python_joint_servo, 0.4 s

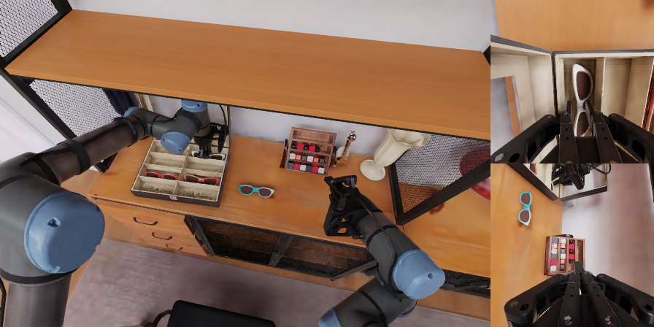R joints -50 -98 -132 24 77 -74, 574 -246 265, 81 39 -44, 47 3 88, 0. L joints -102 -138 -67 -62 91 75, 742 188 35, 5 0 -100, -100 -5 -5, 25. Camera 217 -73 855, 52 10 -85, 19 -98 0
right.servo_j([-0.873, -1.717, -2.310, 0.415, 1.341, -1.292])
right.gripper.move(0.000)
left.servo_j([-1.781, -2.412, -1.168, -1.078, 1.586, 1.301])
left.gripper.move(0.025)

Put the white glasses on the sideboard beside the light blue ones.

left.servo_j([-1.781, -2.413, -1.171, -1.075, 1.585, 1.301])
left.gripper.move(0.022)
